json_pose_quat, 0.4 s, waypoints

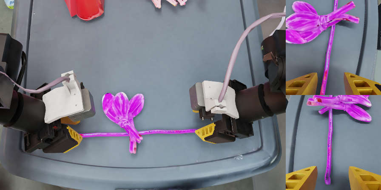R 387 -133 51, -2 70 -71, 100 5 2, 37. L 369 99 58, 1 -63 -78, -97 -19 15, 31. Camera 154 5 718, 39 -4 -92, -2 -100 4
{"right": {"position": [0.387, -0.133, 0.051], "rotation": [0.268, -0.636, -0.672, -0.270], "gripper": 0.037}, "left": {"position": [0.369, 0.099, 0.058], "rotation": [0.261, 0.742, -0.581, 0.208], "gripper": 0.031}}

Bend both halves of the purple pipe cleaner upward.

{"right": {"position": [0.378, -0.109, 0.041], "rotation": [0.280, -0.644, -0.661, -0.264], "gripper": 0.031}, "left": {"position": [0.370, 0.098, 0.055], "rotation": [0.270, 0.667, -0.641, 0.266]}}
